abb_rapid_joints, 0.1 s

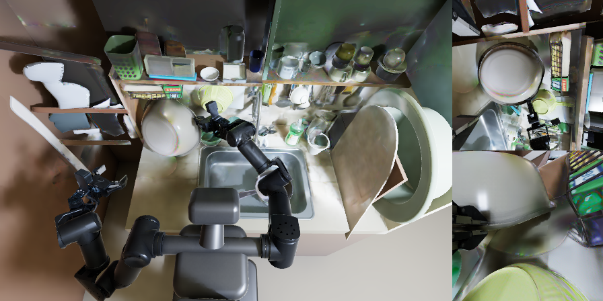R joints -62 -7 45 -69 -55 46 1, 654 116 360, 58 70 -41, 71 -68 -17, 9. L joints 19 25 72 -149 40 71 -56, 314 416 434, 89 -38 -26, -39 -92 1, 107. Camera -160 -32 1369, 53 -1 -85, 2 -100 2
T_ROB_R: MoveAbsJ [-62.1,-6.8,45.4,-69.3,-55.1,46.0,0.5], vmax, fine, tool0;
T_ROB_R: g_MoveTo 8.9;
T_ROB_L: MoveAbsJ [19.5,24.9,71.6,-149.0,40.2,71.4,-55.8], vmax, fine, tool0;
T_ROB_L: g_MoveTo 106.6;

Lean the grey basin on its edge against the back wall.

T_ROB_R: MoveAbsJ [-62.8,-6.4,45.9,-67.3,-54.3,45.1,1.3], vmax, fine, tool0;
T_ROB_R: g_MoveTo 0.0;
